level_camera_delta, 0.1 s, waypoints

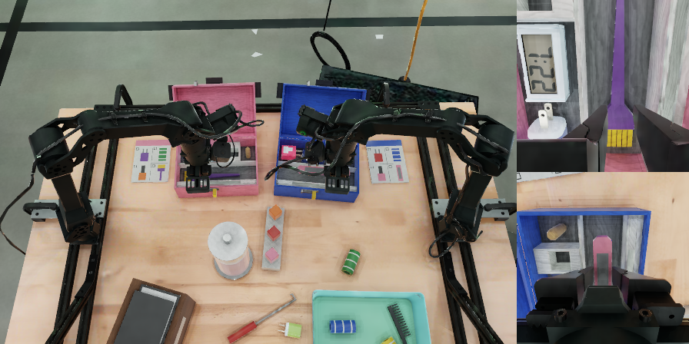R 180 952 440, 1 100 -1, -11 -1 -99, 19. L -157 962 451, 1 100 2, 4 1 -100, 16. Camera 1033, -1 91 42, 100 1 0

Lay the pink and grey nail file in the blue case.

R501517499500500500487 L500500500501500499499
